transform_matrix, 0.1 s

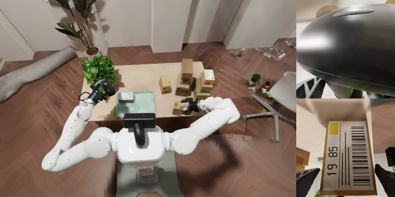R 377 -285 100, 23 79 -57, -96 28 0, 81. L 440 257 355, 84 -53 9, -19 -45 -87, 49. Camera -199 -46 1256, 49 1 -87, 0 -100 -2
right matrix: -0.162 -0.960 0.228 0.377 -0.547 0.280 0.789 -0.285 -0.821 0.003 -0.570 0.100; gripper: 0.081
left matrix: -0.506 -0.192 0.841 0.440 -0.714 -0.453 -0.534 0.257 0.483 -0.871 0.092 0.355; gripper: 0.049

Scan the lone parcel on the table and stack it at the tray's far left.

right matrix: -0.163 -0.962 0.218 0.380 -0.546 0.272 0.792 -0.266 -0.821 0.010 -0.570 0.086; gripper: 0.082
left matrix: -0.506 -0.191 0.841 0.440 -0.714 -0.453 -0.533 0.257 0.483 -0.871 0.092 0.355; gripper: 0.005
